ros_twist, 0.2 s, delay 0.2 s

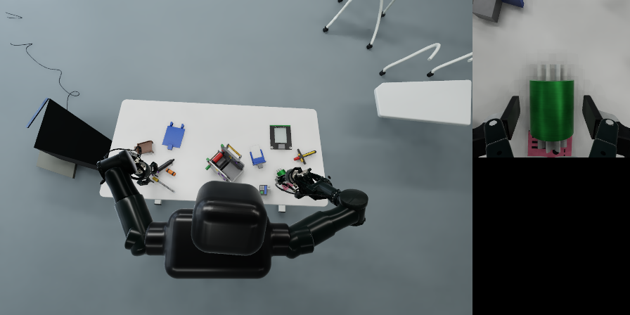R 328 -307 36, 29 17 -94, 52 -86 0, 68. L 295 393 27, -8 -12 -99, 85 -52 -1, 33. Camera 10 -45 1283, 31 0 -95, 2 -100 1

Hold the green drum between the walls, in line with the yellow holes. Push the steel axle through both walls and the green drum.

right_twist: {linear: {x: -0.004, y: 0.000, z: -0.036}, angular: {x: 0.00, y: 0.00, z: 0.00}}
right_gripper: {position: 0.064}
left_twist: {linear: {x: -0.005, y: -0.003, z: -0.030}, angular: {x: 0.00, y: 0.00, z: 0.00}}
left_gripper: {position: 0.029}
